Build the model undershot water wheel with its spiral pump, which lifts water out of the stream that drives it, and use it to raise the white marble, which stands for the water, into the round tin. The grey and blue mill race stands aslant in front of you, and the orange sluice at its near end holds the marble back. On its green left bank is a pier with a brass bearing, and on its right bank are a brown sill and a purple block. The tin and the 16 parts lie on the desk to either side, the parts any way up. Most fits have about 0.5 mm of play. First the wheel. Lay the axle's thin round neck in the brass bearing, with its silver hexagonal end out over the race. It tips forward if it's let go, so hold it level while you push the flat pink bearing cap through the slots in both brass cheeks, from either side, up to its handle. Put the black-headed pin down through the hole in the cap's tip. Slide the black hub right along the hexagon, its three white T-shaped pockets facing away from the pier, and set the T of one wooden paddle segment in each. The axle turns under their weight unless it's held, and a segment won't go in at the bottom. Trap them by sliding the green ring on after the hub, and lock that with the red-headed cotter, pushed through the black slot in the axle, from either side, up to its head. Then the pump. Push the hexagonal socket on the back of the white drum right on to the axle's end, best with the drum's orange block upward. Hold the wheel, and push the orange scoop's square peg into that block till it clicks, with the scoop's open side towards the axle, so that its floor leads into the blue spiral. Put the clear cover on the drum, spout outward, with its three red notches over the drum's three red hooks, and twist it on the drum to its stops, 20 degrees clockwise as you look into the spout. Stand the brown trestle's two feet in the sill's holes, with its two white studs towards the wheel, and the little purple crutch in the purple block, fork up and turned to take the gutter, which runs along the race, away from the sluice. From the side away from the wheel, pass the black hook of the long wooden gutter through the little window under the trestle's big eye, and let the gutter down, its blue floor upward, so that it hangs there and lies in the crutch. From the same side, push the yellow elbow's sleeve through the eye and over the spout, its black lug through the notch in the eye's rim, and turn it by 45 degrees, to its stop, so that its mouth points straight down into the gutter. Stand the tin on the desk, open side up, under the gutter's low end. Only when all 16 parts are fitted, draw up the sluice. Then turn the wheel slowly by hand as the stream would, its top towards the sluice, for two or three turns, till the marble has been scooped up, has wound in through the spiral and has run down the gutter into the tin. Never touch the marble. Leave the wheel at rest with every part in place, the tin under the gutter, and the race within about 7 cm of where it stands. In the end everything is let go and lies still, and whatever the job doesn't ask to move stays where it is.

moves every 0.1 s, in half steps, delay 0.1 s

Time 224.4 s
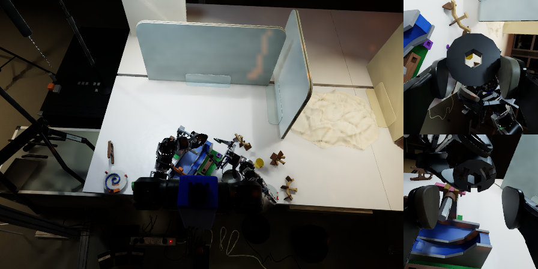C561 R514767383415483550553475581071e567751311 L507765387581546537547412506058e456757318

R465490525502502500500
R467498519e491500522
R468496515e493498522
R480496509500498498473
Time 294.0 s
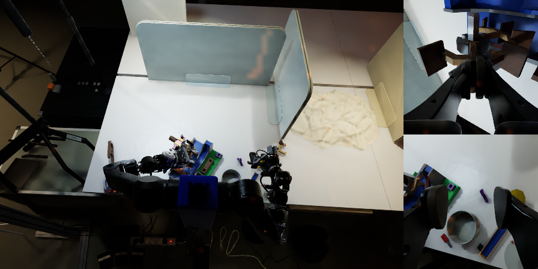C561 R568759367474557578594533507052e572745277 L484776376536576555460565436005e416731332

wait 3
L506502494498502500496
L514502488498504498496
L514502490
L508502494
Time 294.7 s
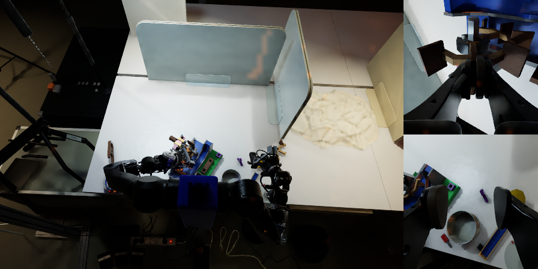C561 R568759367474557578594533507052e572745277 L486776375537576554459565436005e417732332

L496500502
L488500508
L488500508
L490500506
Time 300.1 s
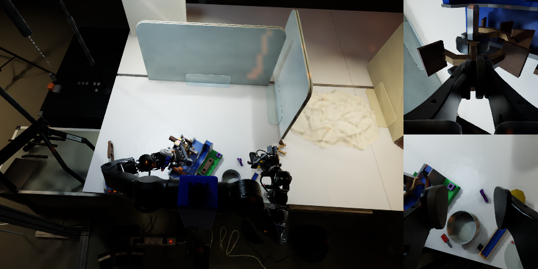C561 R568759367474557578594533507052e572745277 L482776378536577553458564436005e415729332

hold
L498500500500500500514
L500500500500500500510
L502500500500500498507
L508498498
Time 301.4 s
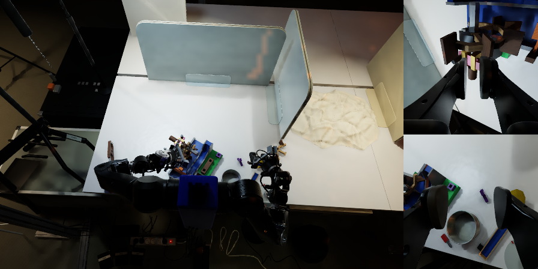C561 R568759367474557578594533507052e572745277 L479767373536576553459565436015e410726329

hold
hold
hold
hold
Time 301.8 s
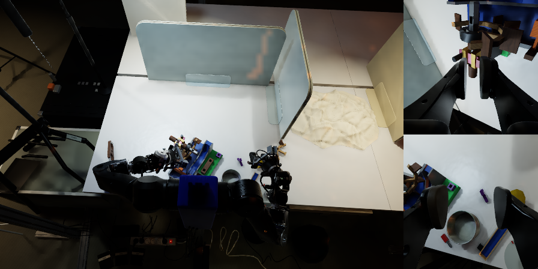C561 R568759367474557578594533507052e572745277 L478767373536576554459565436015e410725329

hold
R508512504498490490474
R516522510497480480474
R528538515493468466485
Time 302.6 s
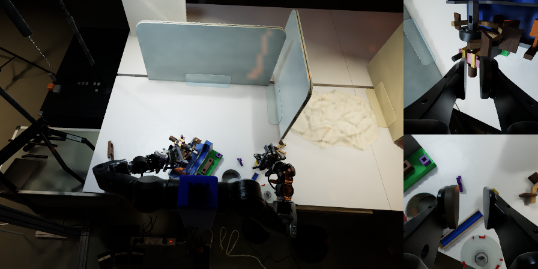C561 R576772369473572565592499539027e582740285 L478767373536577554459564436015e410725329

R541544525493458456500e557452546
R545546521491456452500
R543544521491458454500
R539542525493458456500
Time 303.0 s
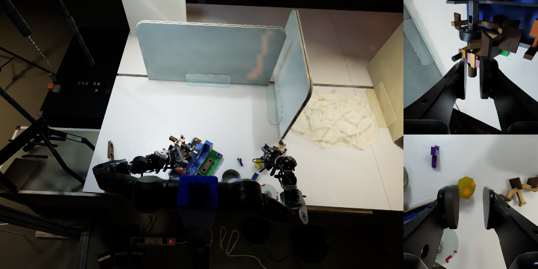C561 R584782373481582553572475565027e590733294 L478767373536577554459564436015e410725329

R541542525493458456500
R543542523493458454500
R543540525493458454500
R541540525493458456500
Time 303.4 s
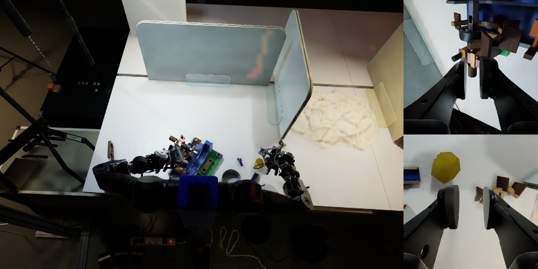C561 R591790376492589546543462582027e594729302 L478767373536577554459564436015e410725329

R539540527493460456500e502484558
R537542527493460456500e498486558
R537540527493458456500
R535530527495466462500
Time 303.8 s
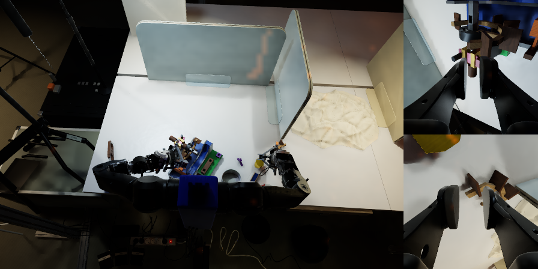C561 R602800379511591540499460592027e593727313 L478767373536577554459564436015e410725329

R519528523495472474500
R505516518500484488500
R498506510
R494500506
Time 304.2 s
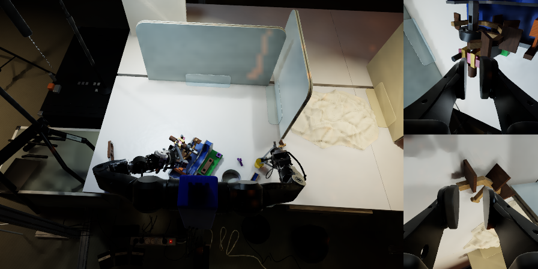C561 R605804382517590540483463591027e591728318 L478767373536577554459564436015e410725329

R494502502
R494502502
R496502502
R496500502
hold
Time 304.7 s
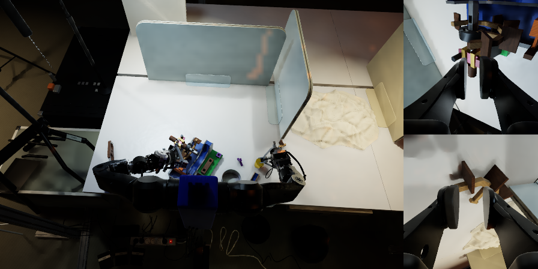C561 R604804382517590540483462591027e591728318 L478767373536577554459564436015e410725329

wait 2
R506516508500500498500
R512532516500502496500
R511536518
R505528518
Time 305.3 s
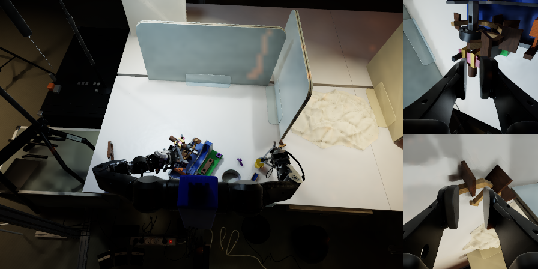C561 R606808383518590540483463591027e588730321 L478767373536577554459564436015e410725329

R502522516
R504520514
R500514508500500500473
R500506504500500500473
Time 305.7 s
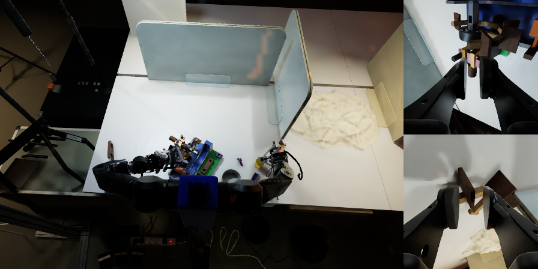C561 R607812386518590540483463591020e583733326 L478767373536577554459564436015e410725329

R500500502502500500486
R502502496
R502502496
R502502496
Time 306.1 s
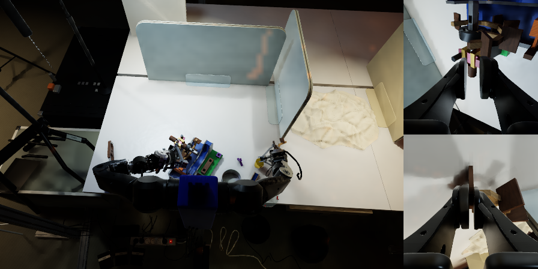C561 R607812387518589541483462591005e583733327 L478767373536577554459564436015e409725328

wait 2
R498474498 L490498504496490492500
R496450498500500502496 L480498507494478484500
R464436497503502518496 L464496513489462474500
R434438492505504528496 L454498513485454466500
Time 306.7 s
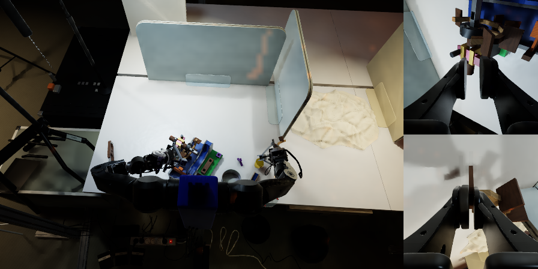C561 R603805387515590541486461591005e587730323 L475767373537576554475564428015e407723326

R400448491505502540496 L449496518487450466500
R388454487505502544496 L446496516487450468500
R387458485505502542496 L448496514485450466500
R385458486505502542496e517484481 L448496516485450466500
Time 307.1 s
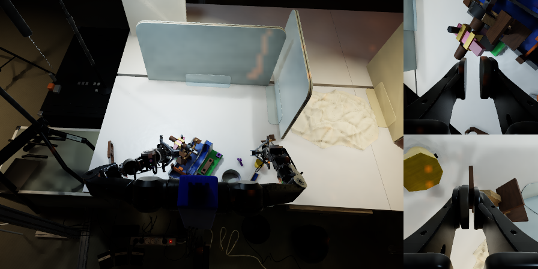C561 R581795386489589545501455589005e592727316 L466766376536573559518557419015e403720319

R383460486505502544496e516482490 L446498516487450466500
R388458487505500540496 L448496516487452466500
R388454493507502542496 L446498514485452468500
R382456492505504544496 L446496516487450468500
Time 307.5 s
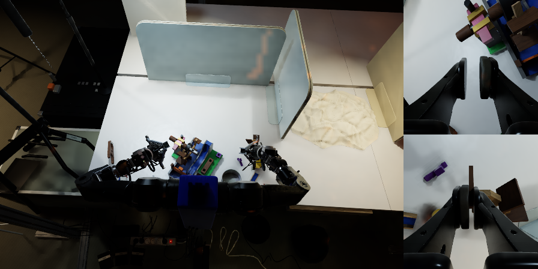C561 R561788384467582548515455588005e594727313 L458765378533571562552541425015e401717315

R380458490505504544496 L449494518487450468500
R374456490507502546496e488518502 L448494516487450468500
R376456490505502546496e484520504 L449494518487450466500
R376460486505500544496 L446496516487452468500
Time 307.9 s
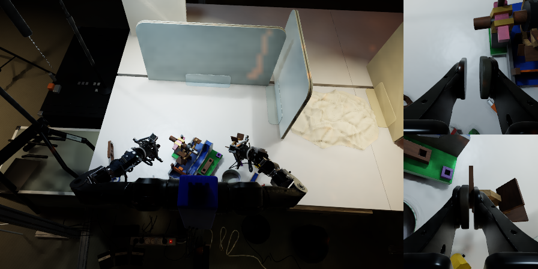C561 R536778382444565552533460585005e591731312 L449764381528571565585512449015e399713311

R372454492507502548496 L447496518487452468500
R372456488505502548496 L449494518487450468500
R372454488505504548496 L454494515491458474500
R372452490506504550496 L462496513493468480500e502512484
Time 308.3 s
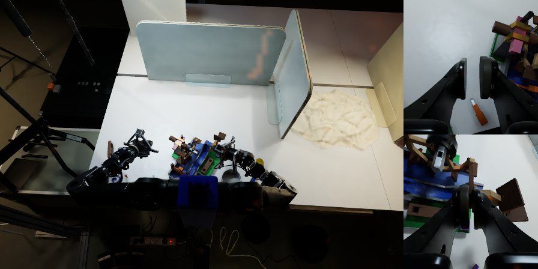C561 R516770381431546556545466583005e585738313 L441763384524571566596490476015e398712309

R386466492503502542496 L478498507496482490500e506518486
R400484493503500534496 L492502502498492496500
R430514496501500520496 L504508496
R452540497498500508496
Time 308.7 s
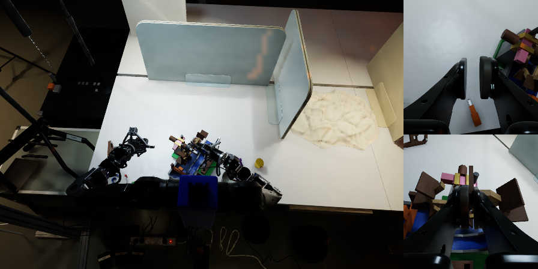C561 R494765380422523558554476581005e573747313 L436763385521572566598483487015e398713307

R478532501
R490514498 Le504514494
Le504514494
hold
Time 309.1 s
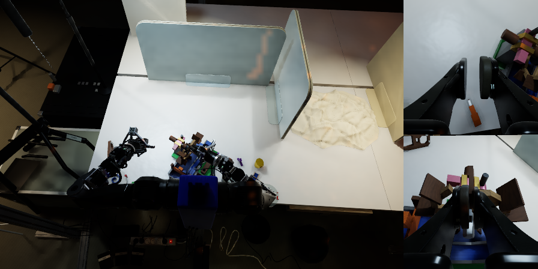C561 R492768380422524558554477581005e569749313 L437762385521571567598483488015e398714306

hold
hold
hold
hold
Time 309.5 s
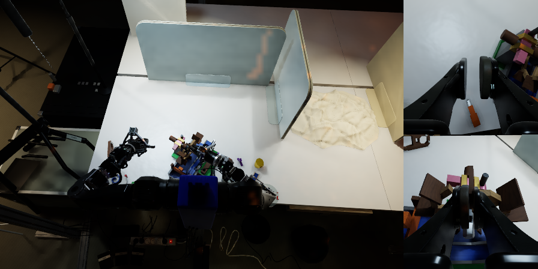C561 R492769380422524559554477581005e569749313 L437763385521572567598483488015e399715306

hold
hold
R500502500494502494496
R500502498488506488496
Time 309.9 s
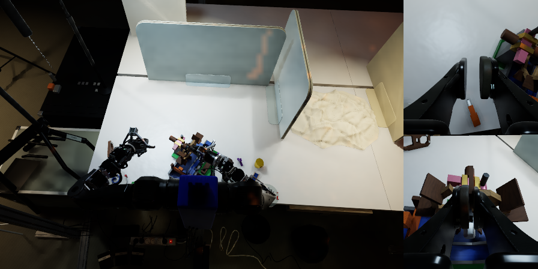C561 R492770380424527559554477581005e569749313 L437763385521572567598483488015e399715306

R498494498492504492496
R496490500
R494494506
R490496508
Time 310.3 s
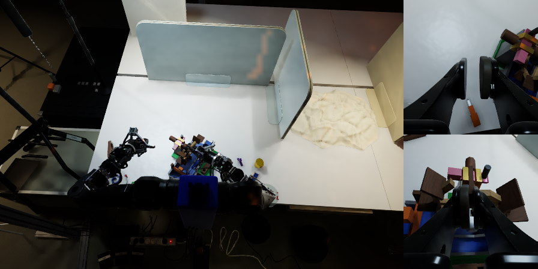C561 R492770380426532559555479581005e568750313 L437763385521572567598483488015e399715306

R490496506
R496498504
hold
hold
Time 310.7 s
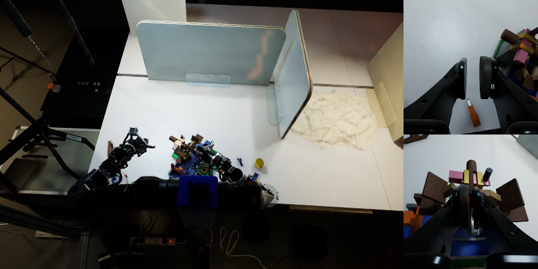C561 R490770380425531559555479581005e567750314 L437763385521572567598483488015e399715306

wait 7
R506498500
R514496498
R512496498
R508498498
R496498502
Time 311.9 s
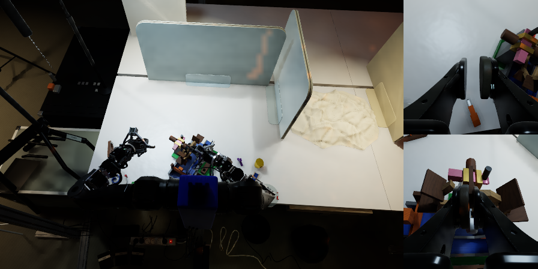C561 R491770380425532558554479581005e568750314 L437763385521572567598483488015e399715306

R490498506
R492498504
R496496504
hold
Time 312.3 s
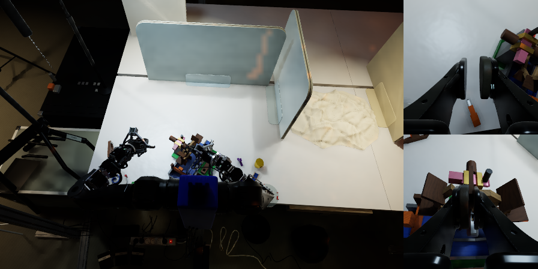C561 R490769380425531558555479581005e567750315 L437763385521572567598483488015e399715306

hold
R496498504502500500495
R490498508
R488498508
R486498508
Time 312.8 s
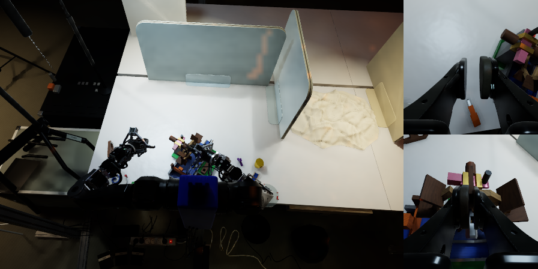C561 R489769382425531559555479581005e566750315 L437763385521572567598483488015e399715306

R492500504
R496500502
hold
hold
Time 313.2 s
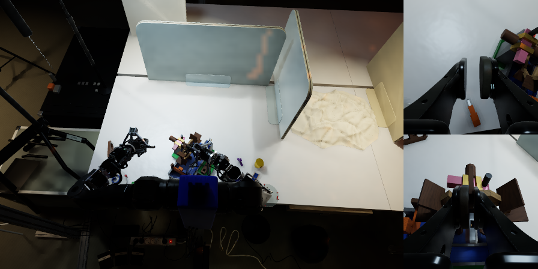C561 R488769382425531559555479581005e565750316 L437763385521572567598483488015e399715306

R496500502
R494498502
R496498502
hold
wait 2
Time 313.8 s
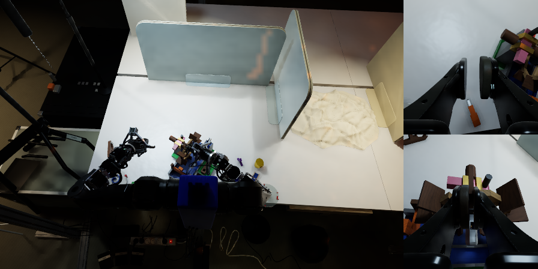C561 R488769382425531559555478581005e565750317 L437763385521572567598483488015e399715306

R500500500502500500514
R500500500502500500510 L500498500
R514478504500500500507 L493510478504498502514
R528458503 L489522458506494504514
R560446500496508502500 L480546423504492506508e494484440
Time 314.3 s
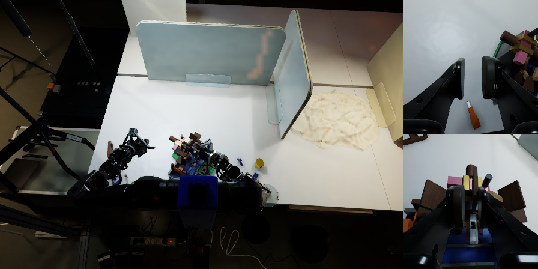C561 R488768382425532558554479581015e566750316 L436763384520569569598483488024e398714304

R586450497492518504500 L475560403506490508500e498484430
R614472484484530508500 L472574385504486506500
R627496470476538511500 L472580371502486506500
R637512464470540511500 L472580371500488508500
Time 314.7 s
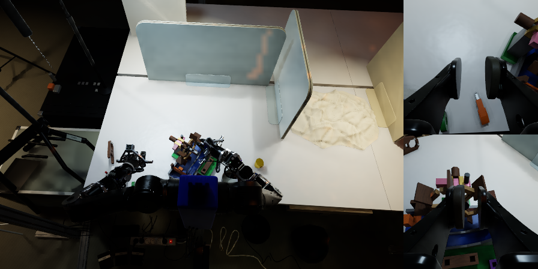C561 R507758381434532568569492572015e577744309 L431772367510562578599490495028e399712291

R635512460470540511500 L472576377500488506500e524512421
R635510462472540509500 L470574385502484506500e533526415
R633508460472540509500 L470574387504482504500
R633508460470540509500e548430424 L471582399506482506500
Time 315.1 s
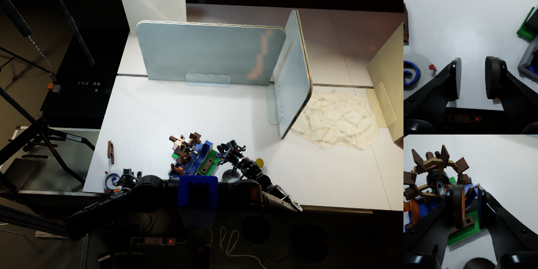C561 R532759376450540577586513549015e589735295 L425785348501557582600495503028e404715279

R633508458470538509500e544424431 L469592409508484506500
R633508458470538511500 L472602447508484506500
R631508458470540509500 L473608483508484506500
R611510463474532505500 L481588517510488504500
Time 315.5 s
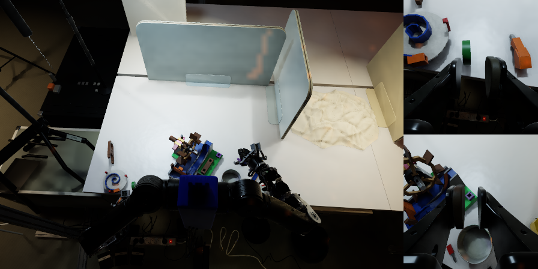C561 R556758370466550580593530521015e596722284 L419804335490553584599500512028e413726271

R591512467478526503500 L487570528510490502500
R551510478486512500500e497486474 L495534524508496500500
R520506487494504498500e494502484 L500512516
R504502496 L502498508
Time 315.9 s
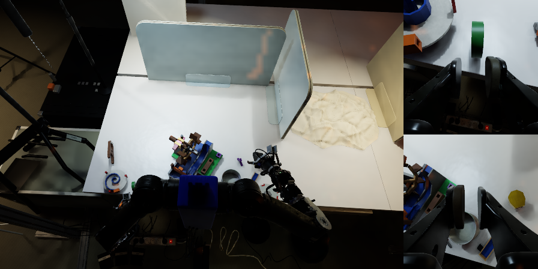C561 R568759367474557578594533507015e598715279 L417813337487550585599500516028e420737274

L502498506
L502498504
L502498504
hold
hold
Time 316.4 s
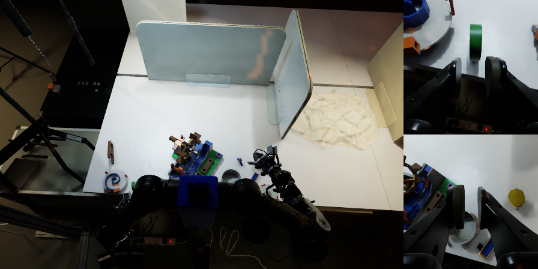C561 R568760366474557578594533507015e598716278 L417813338487550586599499515028e420737275

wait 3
L498510516
L497520534
L497520540
L499518536
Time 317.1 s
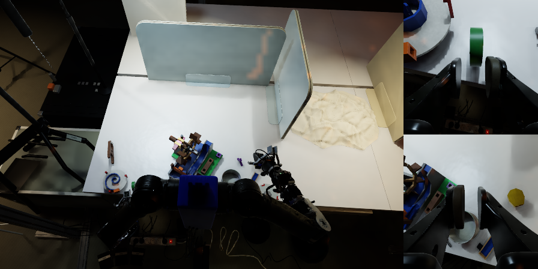C561 R568760366475557578594533507015e598716278 L416814342487549586599500515028e421739277

L499516528
L499516524
L500512516500502500472
L502506506498502500472
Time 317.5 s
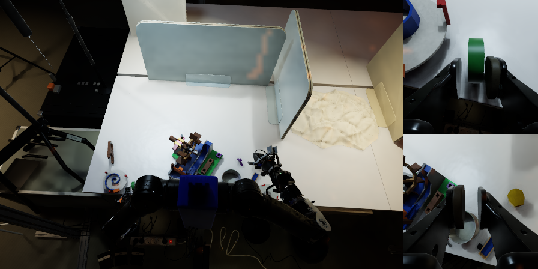C561 R568760366475557578594533507015e598716278 L416817347488549586599500514016e422742281

L500504500498500500485
L500504498498500500487
L500504498498498500487
L500502498498500500487
hold
L500504496
L500504496
hold
L502476500500500498490
L504450502
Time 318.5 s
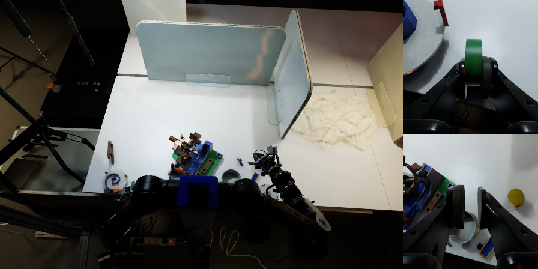C561 R568760366475557578594533507015e598716278 L417817347488550586599500514014e422741281

L530424515514508498490
Re488522490 L551416526526516497490
Re484526488 L579418536534522493490
L589420539536522491490
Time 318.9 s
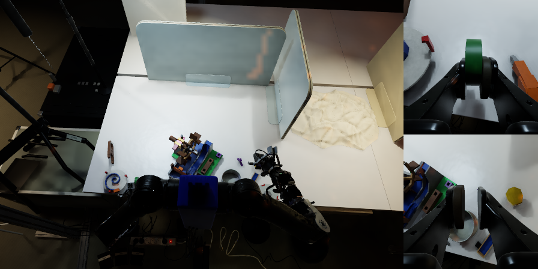C561 R568760366475558577595532506015e597717278 L424805351495542591600496507014e419737278

R498496504 L593420543538524491490
L597420545538524491490
R470498503502490504540 L597420547538522489490
R442496504502482510540e482538505 L598416549540522489490
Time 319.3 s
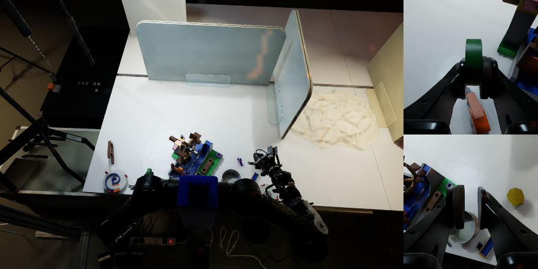C561 R567760366474557578594533508028e596720278 L445789359515518597599491486014e420739280

R404492505503474518532e477554517 L598416549540524489490
R382486510505470522512 L598416551540524487490
R368484512507466524500 L598414551542522487490e535538533
R368482514509464524500 L598412549542522487490e539540539
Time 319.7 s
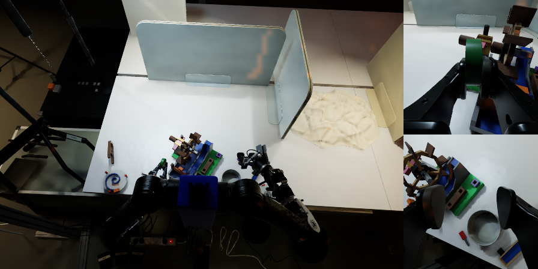C561 R547759367452552571586544526059e592728282 L464775368532495594594492467014e424744285

R366480514509464524500 L596412549540522485490
R368480514509464524500e446574556 L596412549540522487490
R368480514507464524500e436574560 L581422542536520489490
R370482516507466526500 L565436534530516489490
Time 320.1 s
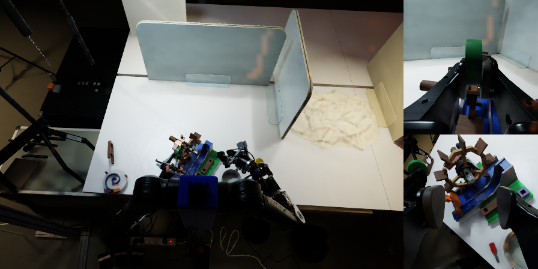C561 R522756368429540558569555547059e584740292 L482761376545472585587494452014e430750293

R368482514507466526500 L533462521518508493490
R368484512507466524500 L512480510510502496490
R388484511507470520500 L500490500506500498490
R410486511504476516500 L500492498
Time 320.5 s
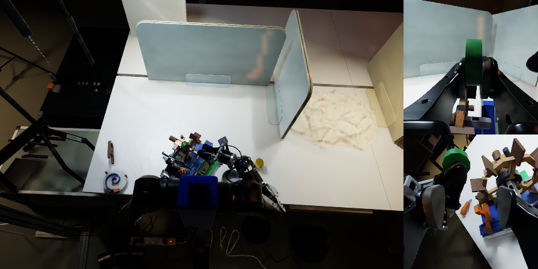C561 R502754369414527544550562560059e574748302 L487757378547466581586496449014e433752298

R450492508502486508500 L500492498
R478496503500494502500 L500492498
R494500498 L500494500
R496502498
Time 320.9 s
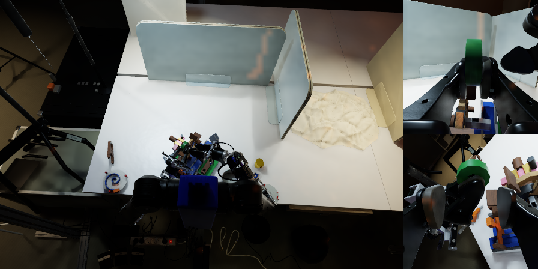C561 R494752371410521538542563565059e568751308 L487757378547464581586496448014e433752298

R496502498
R496502498
hold
hold
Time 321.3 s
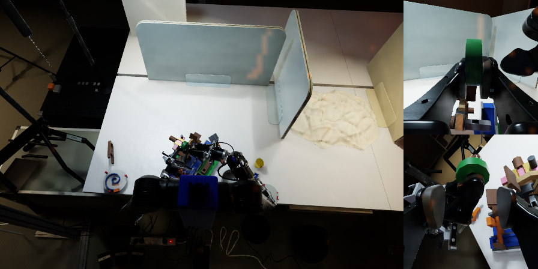C561 R494752370410522537542563565059e568751308 L487756378547464581586496448014e433752298

hold
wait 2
R486506508
R473510519
R467508521
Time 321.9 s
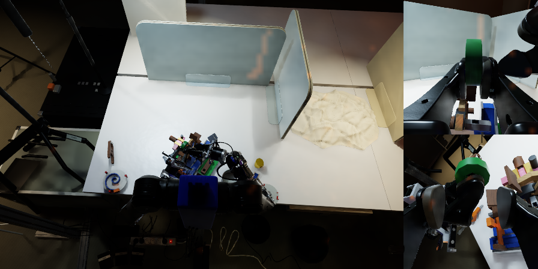C561 R491754372410523537542563565059e566752309 L487756378547464581586496448014e433752298

R469504519
R470504515
R472504513
R482502509500500500473
